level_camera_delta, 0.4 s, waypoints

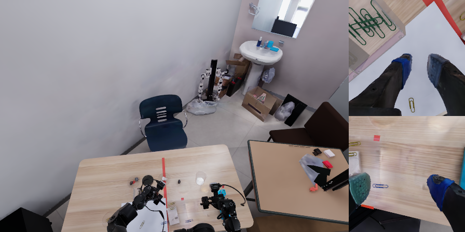R 159 1095 327, -33 84 43, 94 26 22, 60. L -149 1207 362, 10 99 9, 81 -3 -58, 17. Camera 1281, -2 74 67, 100 3 0

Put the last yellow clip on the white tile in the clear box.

R500500500500500500501 L569520471500556500501
